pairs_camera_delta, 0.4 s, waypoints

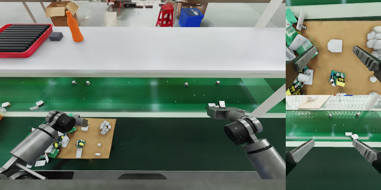R 417 77 802, 0 -12 99, 100 0 0, 77. L -404 196 891, 1 33 94, 100 4 -2, 72. Base. Camera 881, 0 -64 -77

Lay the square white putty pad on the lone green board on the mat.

R: position x=+0 y=+0 z=+1 rotation rx=+0.1 ry=+0.3 rz=+0.0 | L: position x=+2 y=+16 z=+26 rotation rx=-8.4 ry=+0.2 rz=+0.3 grip=-5 | base forward=+0 left=+0 turn_left=-0.2
